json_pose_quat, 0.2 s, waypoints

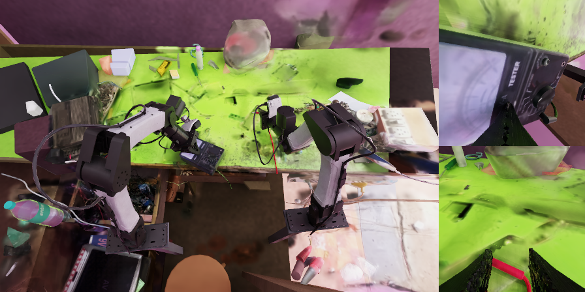R 456 -210 41, 91 21 -36, 22 -97 1, 38. L 277 83 61, -20 -50 -84, -25 -80 54, 0. Camera -111 24 839, 46 -3 -89, -10 -99 -2
{"right": {"position": [0.456, -0.210, 0.041], "rotation": [0.061, -0.821, -0.095, -0.560], "gripper": 0.038}, "left": {"position": [0.277, 0.083, 0.061], "rotation": [0.275, 0.948, -0.149, -0.065], "gripper": 0.000}}

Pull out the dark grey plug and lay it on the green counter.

{"right": {"position": [0.441, -0.202, 0.084], "rotation": [0.068, -0.835, -0.127, -0.531]}, "left": {"position": [0.272, 0.098, 0.036], "rotation": [0.232, 0.959, -0.137, -0.082]}}
